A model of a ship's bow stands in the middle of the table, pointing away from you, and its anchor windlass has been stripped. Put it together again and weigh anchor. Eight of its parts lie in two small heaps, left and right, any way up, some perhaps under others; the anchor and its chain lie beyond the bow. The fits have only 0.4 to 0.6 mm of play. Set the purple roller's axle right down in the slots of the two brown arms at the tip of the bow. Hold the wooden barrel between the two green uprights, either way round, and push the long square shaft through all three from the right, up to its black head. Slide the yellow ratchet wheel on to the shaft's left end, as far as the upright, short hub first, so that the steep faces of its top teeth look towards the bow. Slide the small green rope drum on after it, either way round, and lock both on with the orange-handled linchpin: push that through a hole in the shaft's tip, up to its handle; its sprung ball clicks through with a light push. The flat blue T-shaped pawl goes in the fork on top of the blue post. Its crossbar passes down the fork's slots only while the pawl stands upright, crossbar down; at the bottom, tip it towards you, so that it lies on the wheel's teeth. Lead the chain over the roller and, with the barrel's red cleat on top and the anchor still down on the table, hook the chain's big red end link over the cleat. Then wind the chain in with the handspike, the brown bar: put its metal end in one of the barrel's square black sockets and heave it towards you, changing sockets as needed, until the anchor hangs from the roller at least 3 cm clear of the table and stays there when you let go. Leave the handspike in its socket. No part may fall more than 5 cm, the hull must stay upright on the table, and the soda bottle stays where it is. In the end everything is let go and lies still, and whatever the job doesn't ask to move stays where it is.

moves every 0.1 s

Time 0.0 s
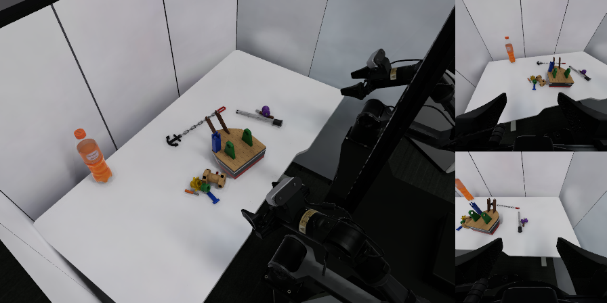C552 R601677461428554544553503585099 L519669347439545565573500569099

R478501511495498492500 L479506515494500491500
R457502522491496484500 L458512529487501483500
R439508528489494480500 L446522542483501480500
R431513528490492481500 L445527548483502482500
R432525523491493482500 L453538549483502485500
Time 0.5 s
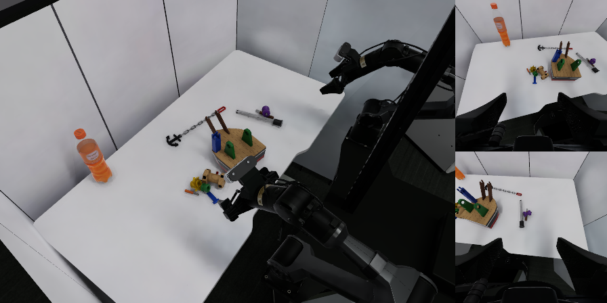C552 R584683468442577528547503588099 L503679360455572553573496568099

R435534521493494483500 L460546549483503487500
R441543517494495483500 L469554547484504488500
R444549513495494484500 L475559545484505489500
R453552508495495486500 L484560540485506491500
R460552505496495488500 L489559535486506492500
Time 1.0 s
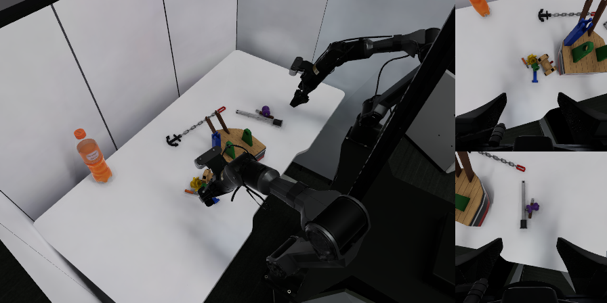C552 R565701473463592515541501591099 L493701375473590535576498565099

R471539503497496492500 L494544526491505495500
R479527502499497495500 L497531519495503497500
R487512503 L498515512
R491504503 L498506509
R494499503 L498500507
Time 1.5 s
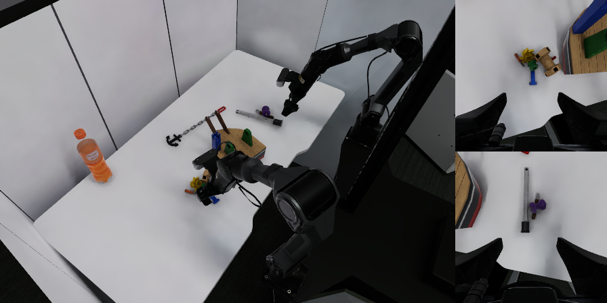C552 R558713473471595511538501593099 L492714380479594527579500562099

R494499503 L498499506
R495499503 L499499505
R495499503 L499500505
R496498502 L499499504
R497499501 L499500502
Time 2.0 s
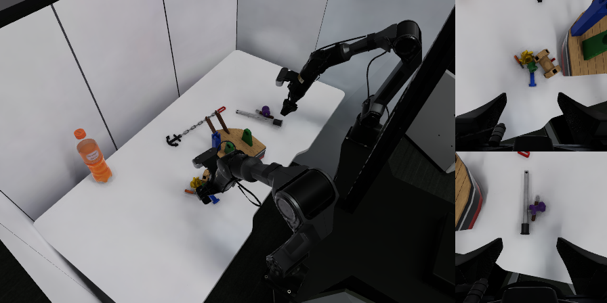C552 R557713473470595511537500593099 L492714381479594527579500561099

hold
hold
hold
hold
R495504506494514499460
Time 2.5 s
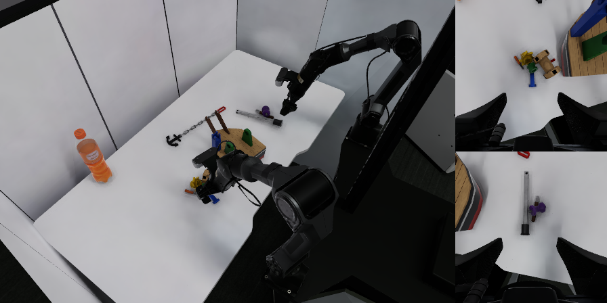C552 R556713473470595512538501592092 L492714382479594528579500561099

R489508512487528498460
R486511516482538496460
R488513516480542495479
R489514514479543495492
R489514513479543495500
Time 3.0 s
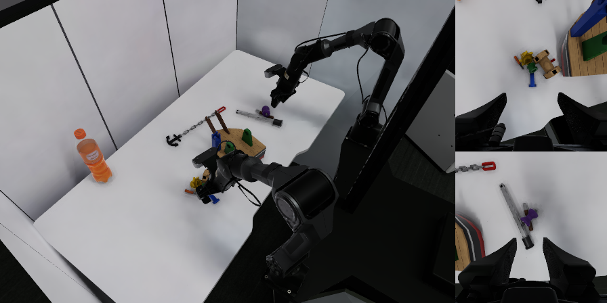C552 R548717480478597505578515561047 L492714382479594528579500561099

R489513513478543495500
R489512513478542495500
R490511511480539495500
R492510509481536495500
R495508505485527496500
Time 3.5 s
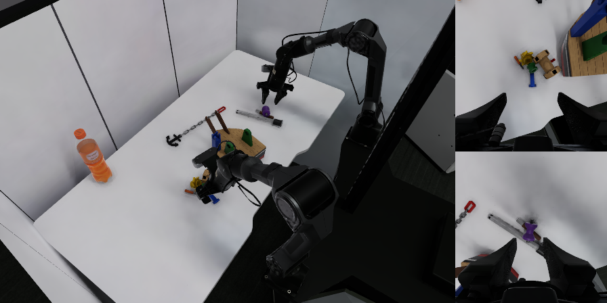C552 R541721486481598493598519509047 L492714382479594528579500561099

R498505503488520497500
R501502500492511498500
R503500498495506498500
R504500497496502498500
R504500496497502499500
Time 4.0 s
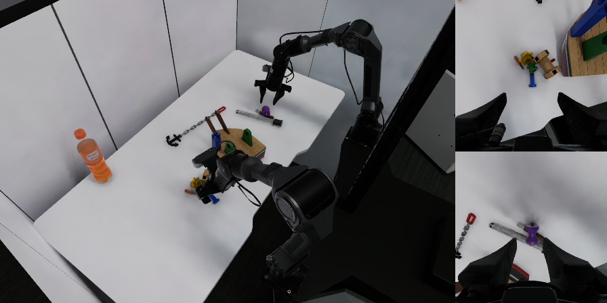C552 R540722487481598490598518496047 L492714382479594528579500561099

R505500496497501499500
R505500496497501499500
R505500497497501499500
R504500497
R503500498
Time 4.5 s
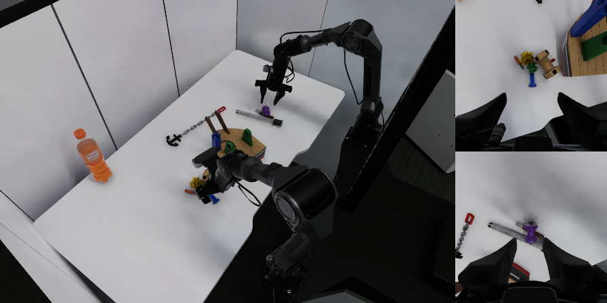C552 R540722487482598487598517493047 L492714382479594528579500561099

R502500499
hold
hold
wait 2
R497512497
R493526495501499500500
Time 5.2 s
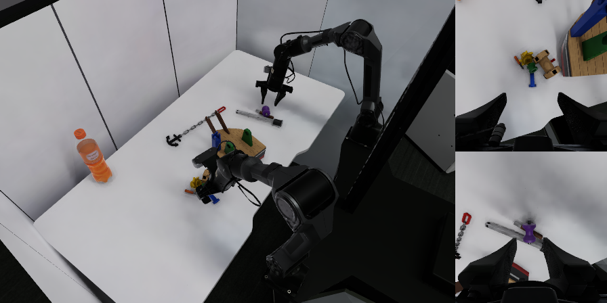C552 R541724486483598486598516493047 L492714382479594528579500561099

R492530495
R491530497
R492521498
R493515499
R494509499
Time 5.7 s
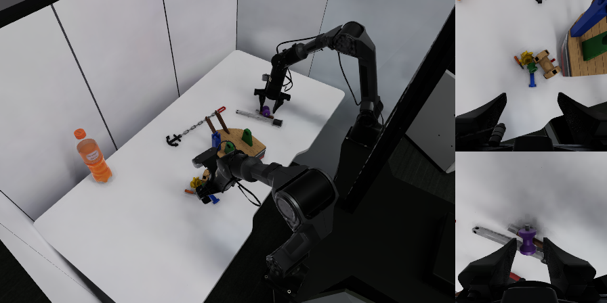C552 R540732485484598486599516493047 L492714382479594528579500561099

R495506499
R496504499
R496504499
R496504499
R497503500
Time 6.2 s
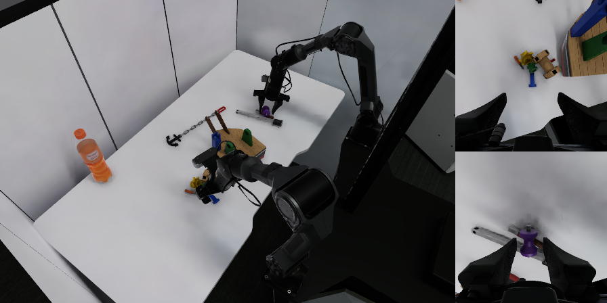C552 R539733485483598487598516493047 L492714382479594528579500561099

R498502500
hold
hold
hold
R500500500501500500469
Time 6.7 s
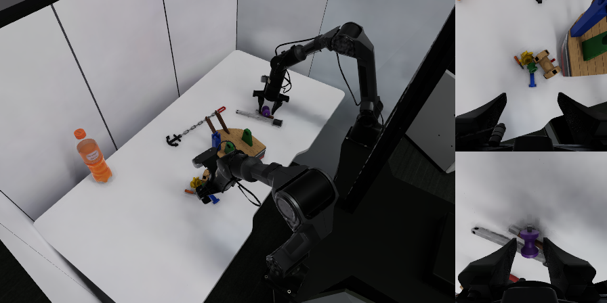C552 R539733485483598487598516494040 L492714382479594528579500561099

R500500500501500500469
R500500500500500500482
R501500501500500500492
R501500501500500500492
R501500501500500500492
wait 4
R501500500500500500522
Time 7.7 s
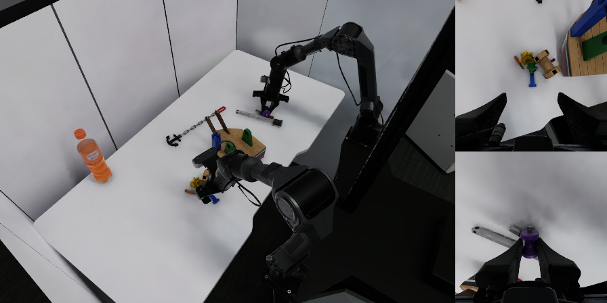C552 R539733484483598487598517494027 L492714382479594528579500561099

R501500500500500500522
R500500500500500500514
hold
hold
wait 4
R503484503
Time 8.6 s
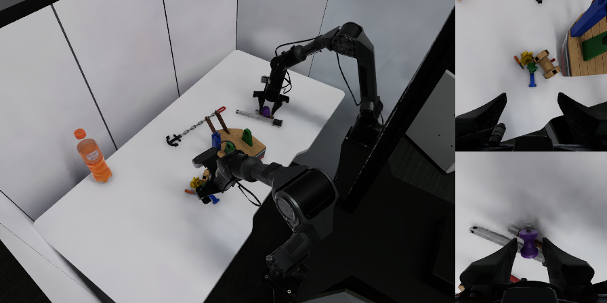C552 R539734484483598487598516494044 L492714382479594528579500561099

R507468505
R508464505
R508467504
R506481502
R505490501
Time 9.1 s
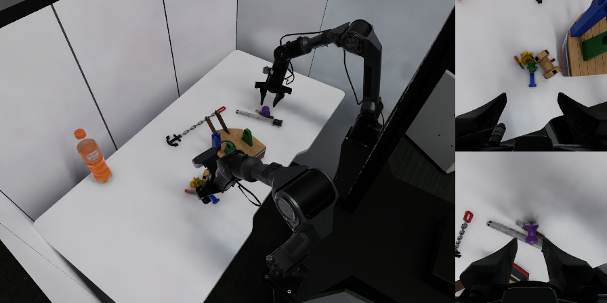C552 R540723486481597487598519495044 L492714382479594528579500561099

R504495501
R504496501
R503496502
R503496502
R502497501
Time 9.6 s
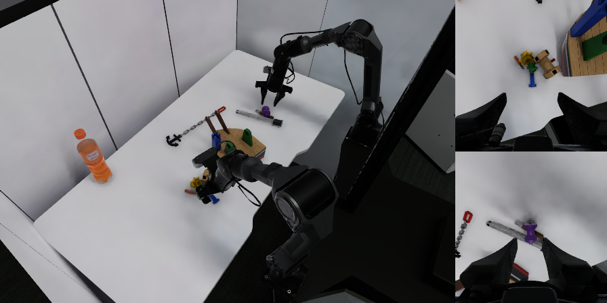C552 R541723486482597487598518495044 L492714382479594528579500561099

R502498501
hold
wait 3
R496514498501499501500
R493527495502498503500
R493532494502498503500
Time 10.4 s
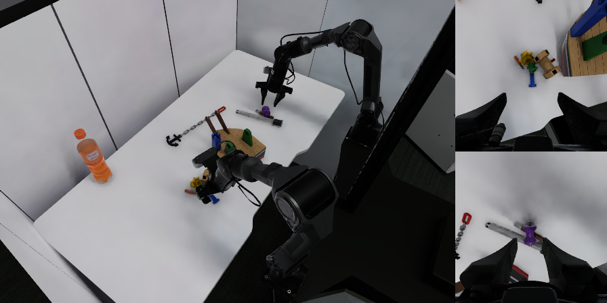C552 R541725486481598489598518495044 L492714382479594528579500561099

R493533494501498502500
R494525494
R496518494
R498512495
R498509495
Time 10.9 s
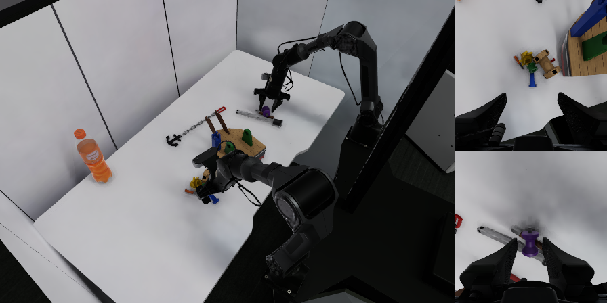C552 R539732486480597489598520496044 L492714382479594528579500561099

R499508495
R499507495
R499507495
R499507495
R499506495
R500504497
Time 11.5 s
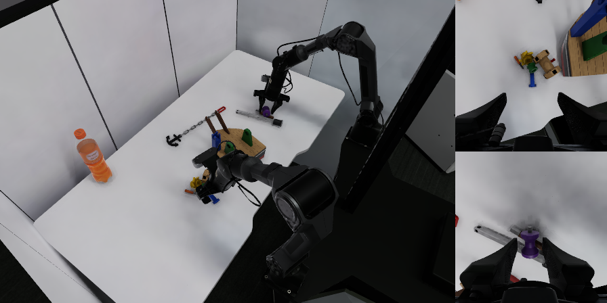C552 R539733485480597489598520496044 L492714382479594528579500561099

R500502498
hold
hold
R500500500500500500471
R500500500500500500471
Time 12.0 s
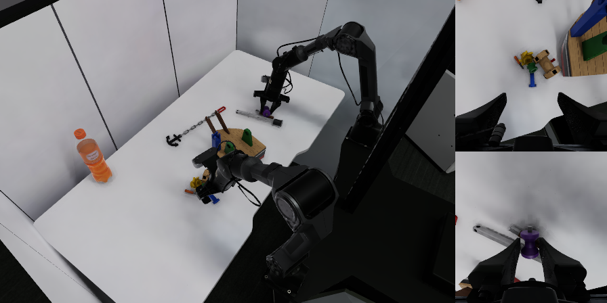C552 R539733485480597489598520496029 L492714382479594528579500561099

R500500500500500500483
R500500500500500500491
R500500500500500500491
R500500500500500500492
R500500500
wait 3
R499482500502497500490
R497464499503494500490
R486457498508481501490
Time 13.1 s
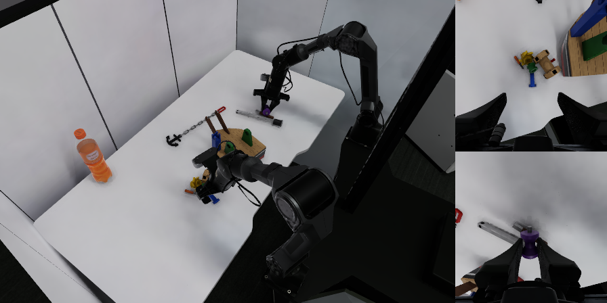C552 R538729484480597489598520501025 L492714382479594528579500561099

R475456499513469502490
R469463498517461502490
R467467496519458502490
R468471495520457502490
R468475494520457501490
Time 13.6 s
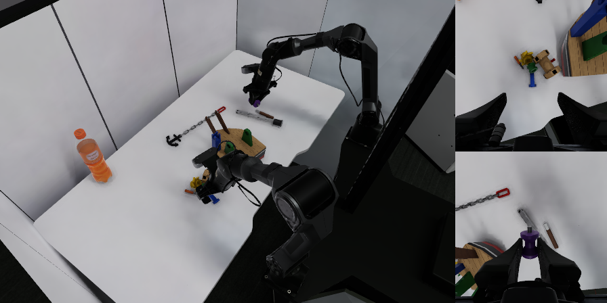C552 R525717482478598500582519554025 L492714382479594528579500561099

R468476492521458500490
R467476491522458500490
R467475489523459500490
R467475488523459500490
R467474486524460500490
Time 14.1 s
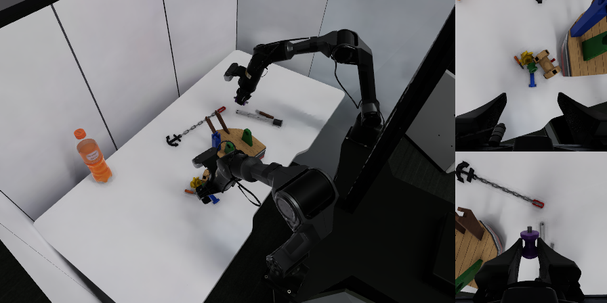C552 R513710477475596511542501591024 L492714382479594528579500561099

R467474484524460500490
R466474482525461500490
R466474480526461500490
R467474477527462500490
R467475475527462500490
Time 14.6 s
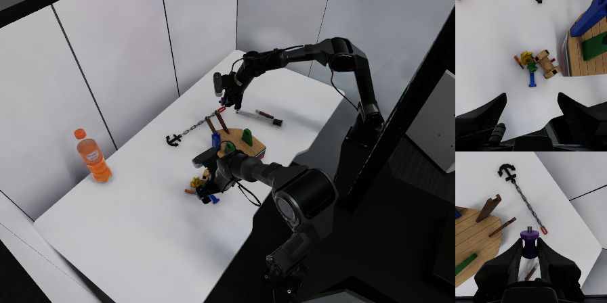C552 R498702467464590524481468593024 L492714382479594528579500561099

R466476472528462500490
R466477469528463501490
R472488475523471502490
R478499482517478502490
R485502493509489503490
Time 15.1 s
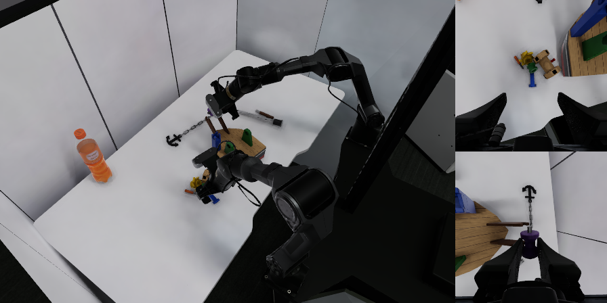C552 R488701455453583530445446563024 L492714382479594528579500561099

R491502499505495503490
R496498503502499503490
R497495504502500503490
R497493504501501503490
R497492504501501503490
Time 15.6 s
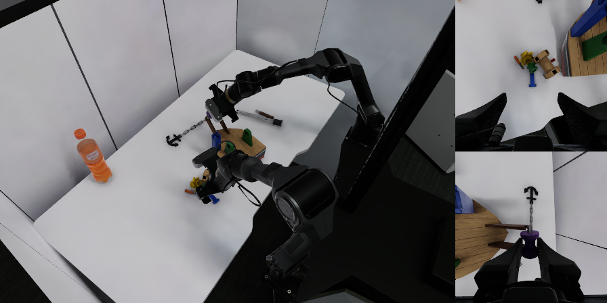C552 R487703455452582531443444560024 L492714382479594528579500561099

R497492504501501503490
R497492504
R497493503
R498494502
R499495502
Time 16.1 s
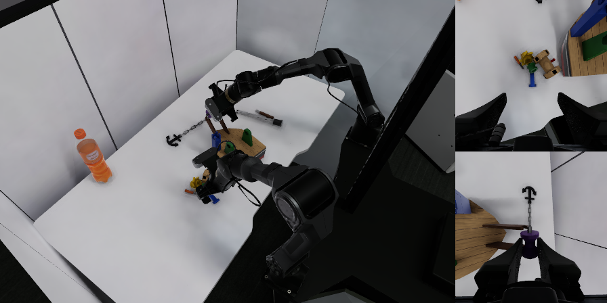C552 R486702456451581532444443560024 L492714382479594528579500561099

R499495501
R499496500
R499497500
R499497500
R500498500
R500498500
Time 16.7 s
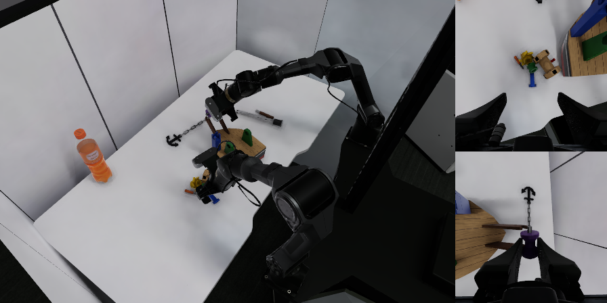C552 R486702456450581532444442560024 L492714382479594528579500561099

hold
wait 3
R500502501500502499490
R499504501501503499490
R500504501501503499490
R502508501501502497490
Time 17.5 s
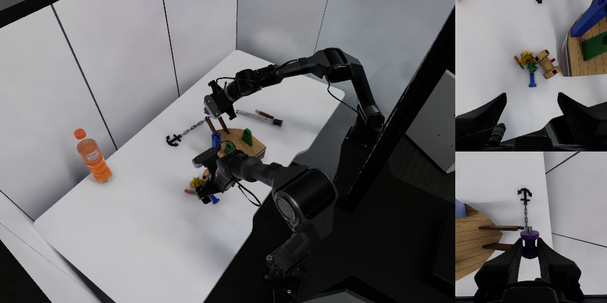C552 R485700456449579533447441561024 L492714382479594528579500561099

R503509500501501497490
R503509499500501497490
R503508499500501497490
R504508499500500497490
R503507499
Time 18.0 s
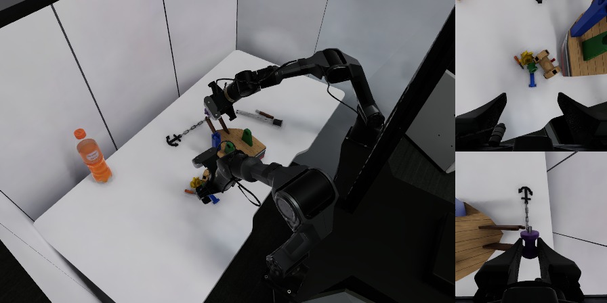C552 R485701457450580533447441561024 L492714382479594528579500561099

R502504499
R502504499
R502503499
R501502499
hold
R501503499
R502504498501500499490
